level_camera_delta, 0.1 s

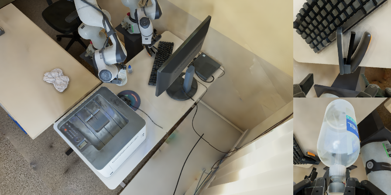R -187 1217 880, 5 70 71, -100 -2 9, 32. L 34 1336 1199, 11 92 38, -73 33 -59, 87. Camera 1449, 0 89 46, 100 0 0

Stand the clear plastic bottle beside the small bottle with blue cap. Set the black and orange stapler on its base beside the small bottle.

R494513507496493498468 L500501496499504502501
